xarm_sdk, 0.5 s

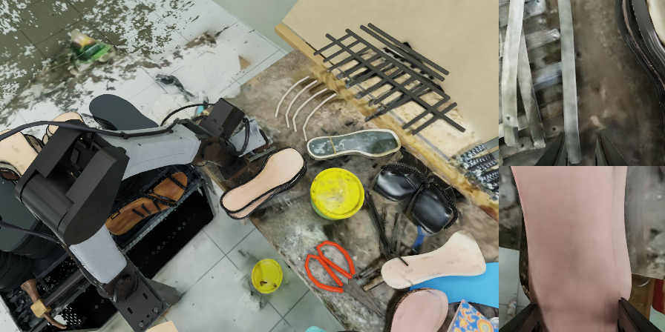R 240 -276 25, 26 -1 -97, 16 -99 5, 48. L 389 259 30, 41 -14 -90, -29 -96 1, 21. Camera 152 -4 766, 30 30 -91, 70 -72 -1
right.set_servo_cartesian([239.8, -276.0, 25.0, 176.9, -14.8, 9.9])
right.set_gripper_position(419)
left.set_servo_cartesian([388.8, 258.8, 29.8, 179.2, -25.9, -16.6])
left.set_gripper_position(178)

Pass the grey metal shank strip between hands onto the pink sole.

right.set_servo_cartesian([253.0, -264.0, 98.3, 176.3, -15.1, 13.8])
right.set_gripper_position(314)
left.set_servo_cartesian([389.5, 260.7, 31.8, 179.5, -26.3, -16.4])
left.set_gripper_position(181)
